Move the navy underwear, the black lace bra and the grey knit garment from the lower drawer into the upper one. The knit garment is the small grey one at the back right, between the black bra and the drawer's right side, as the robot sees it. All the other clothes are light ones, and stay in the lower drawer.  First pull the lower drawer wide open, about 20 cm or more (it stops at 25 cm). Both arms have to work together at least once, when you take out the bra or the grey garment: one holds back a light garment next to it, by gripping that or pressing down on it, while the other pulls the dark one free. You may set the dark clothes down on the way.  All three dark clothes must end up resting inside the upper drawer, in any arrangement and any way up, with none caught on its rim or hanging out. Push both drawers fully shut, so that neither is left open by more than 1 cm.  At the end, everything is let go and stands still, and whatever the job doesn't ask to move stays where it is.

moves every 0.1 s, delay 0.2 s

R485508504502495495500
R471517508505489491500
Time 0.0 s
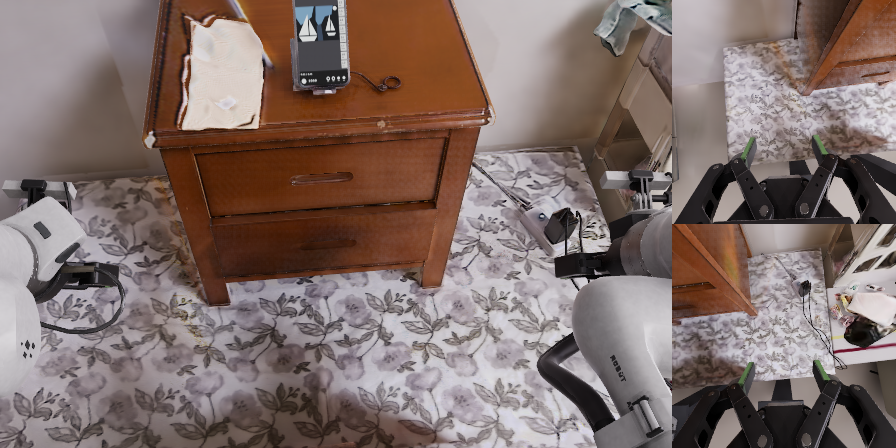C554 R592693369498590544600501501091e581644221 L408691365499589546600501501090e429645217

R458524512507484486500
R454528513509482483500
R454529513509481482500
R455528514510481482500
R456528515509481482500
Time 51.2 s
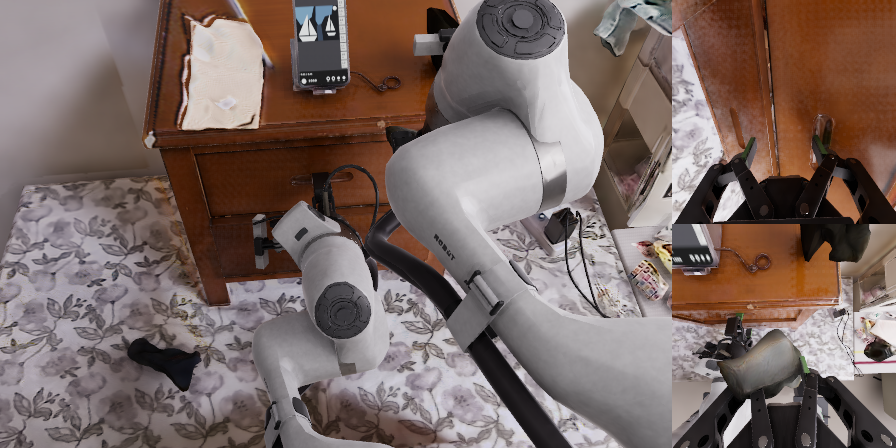C554 R532657388496592540600500510053e575623251 L493711415490549586495413549090e496674249

L504513503
L504513502
L504513502
L504513502
L504513502
L504513502
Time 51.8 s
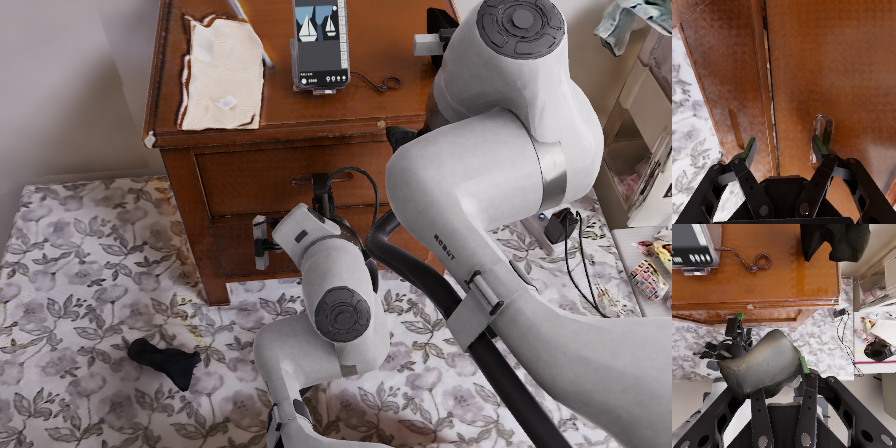C554 R532657388496592540600500510053e575623251 L493711416491548587495412548090e496674249

L504513502
L504513502
L504513502497501500500
L504513502497501500500
L504513502497501500500
L504522496497501500500
L505532490497501500500
L507534477497501500500
L508537463496501499500
L510536447495501499500
L512536434494501499500
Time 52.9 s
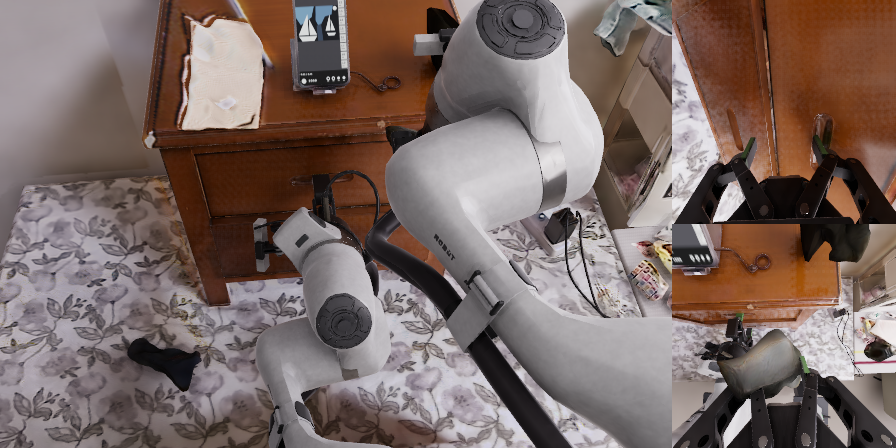C554 R532657388496592540600500510053e575623251 L493711415490545589495411545090e495675246

L513536425493501500500
L513536421492502500500
L513536420491502500500
L513536421491501500500
L513536422491501500500
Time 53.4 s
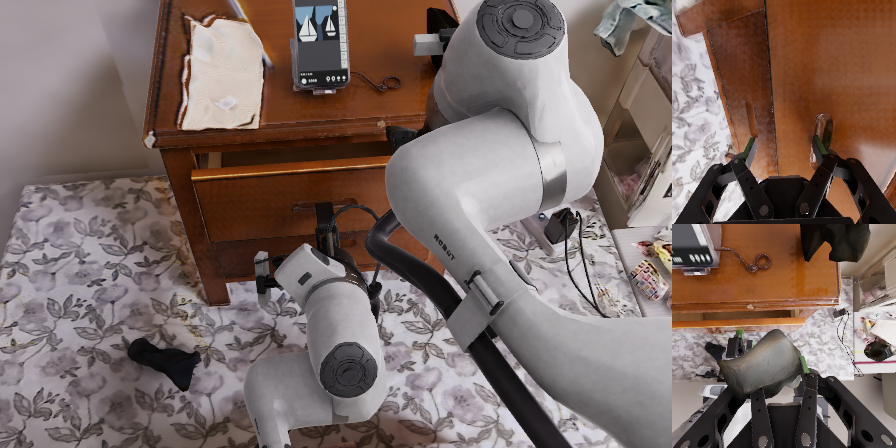C554 R532657388496592540600500510053e575623251 L495710398491543590495410542090e487679231

L513536423491500500500
L513536424490500500500
L513535424490500500500e427527445
L513535424490500500500e422520452
L513535424490500500500
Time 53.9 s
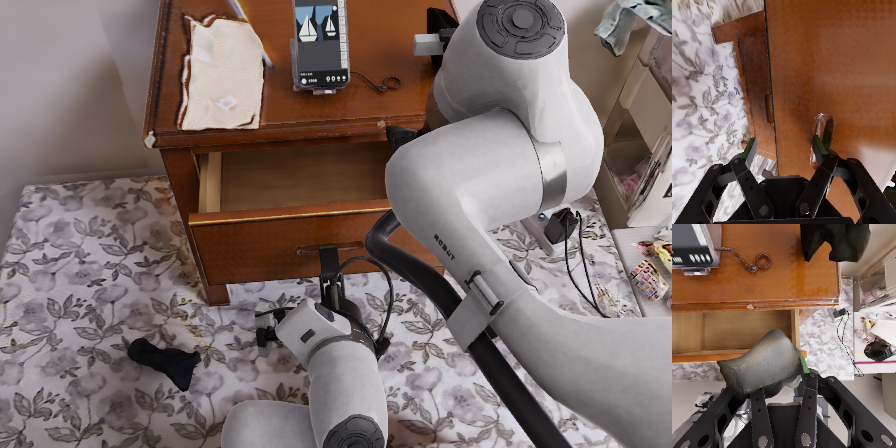C554 R532657388496592540600500510053e575623251 L497710378491542590495409542090e469691211

L512534431490501500500
L512533438490501500500e433501474
L510530451490500500500e449490483
L509528462490500499500
L507512478489500499500
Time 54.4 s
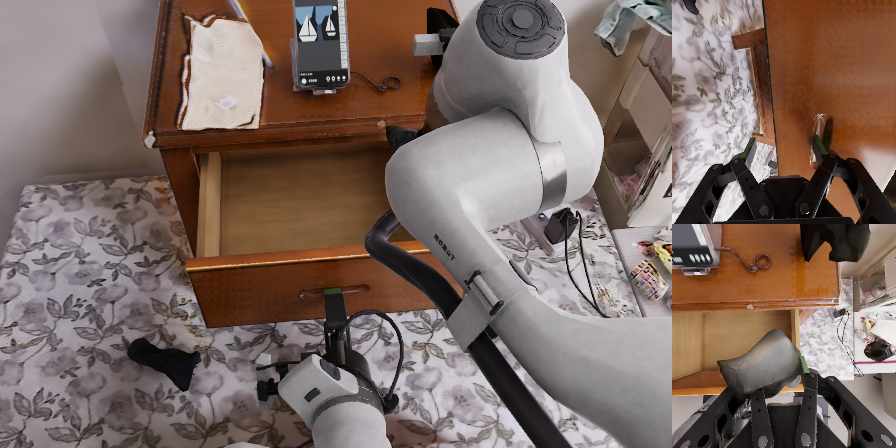C554 R532657388496592540600500510053e575623251 L498710360491541591496409541090e450697201

L506496491490500499500
L506487486491500499500e490468500
L507479480493500499500e481473497
L505482482495500499500
L503490484497500498500
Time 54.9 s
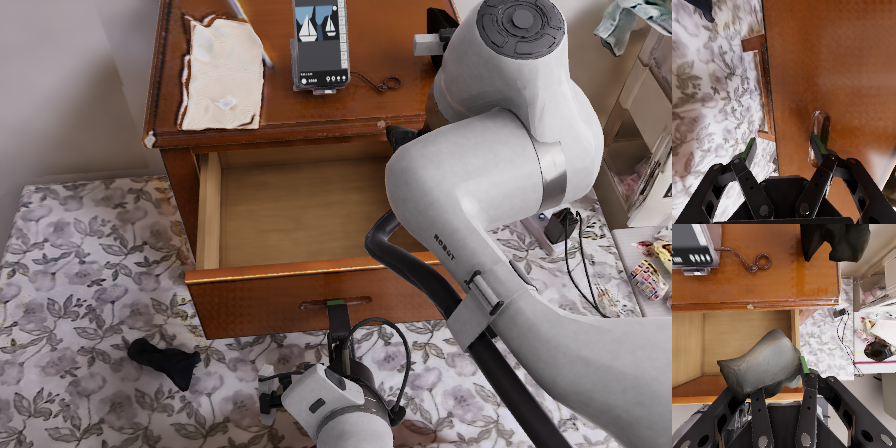C554 R532657388496592540600500510053e575623251 L500706355490548587497412548090e445693199

L501496489
L499498492
L498498494
L498497494
L499497495
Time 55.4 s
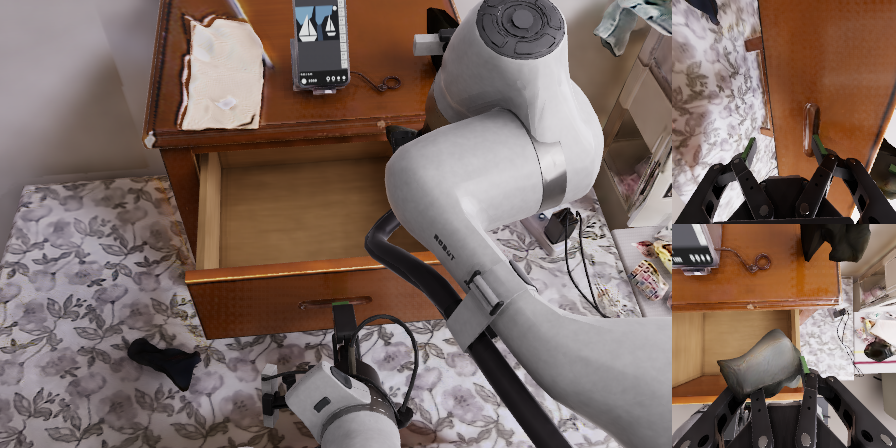C554 R532657388496592540600500510053e575623251 L501705353491550586497413550090e442689199

L499497496
L498498498
L497499500
L497499501
L497499501
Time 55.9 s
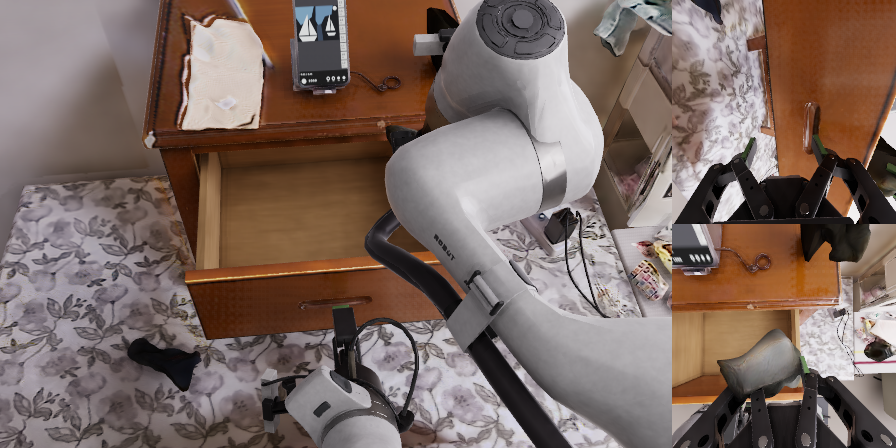C554 R532657388496592540600500510053e575623251 L501705352491550586495414550090e441689199

L498499501
L499499501
hold
hold
hold
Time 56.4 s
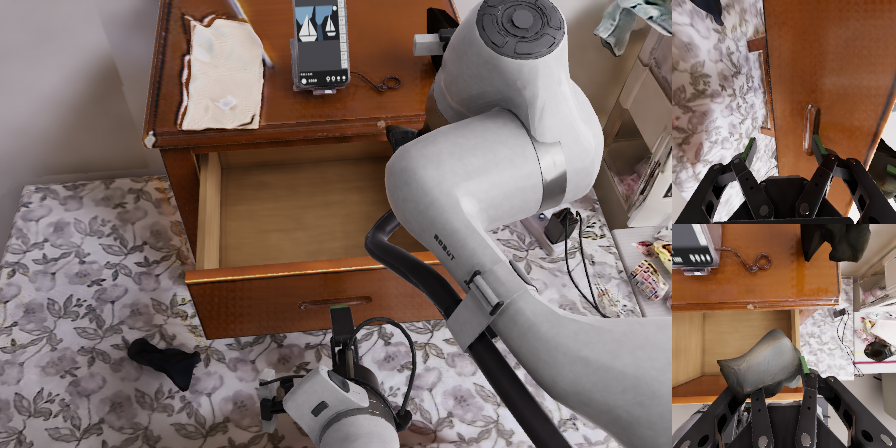C554 R532657388496592540600500510053e575623251 L500705352491550586495414550090e441689199

hold
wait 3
R486504502 L481495494492501499500
R471507505 L461490488485501498500
R459511508 L445486482478501497500
R452513510 L438486477474502497500e454467500
